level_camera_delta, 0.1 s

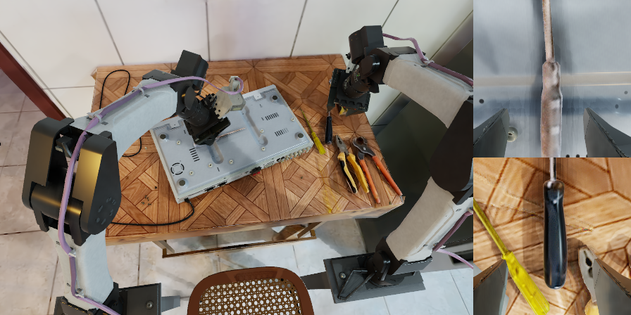R 327 598 474, 9 91 41, 98 -1 -20, 53. L -45 621 389, 46 86 21, 40 0 -92, 46. Camera 694, 5 89 46, 100 -5 0

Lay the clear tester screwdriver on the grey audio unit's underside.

R500500500500500500501 L499516498499498501499
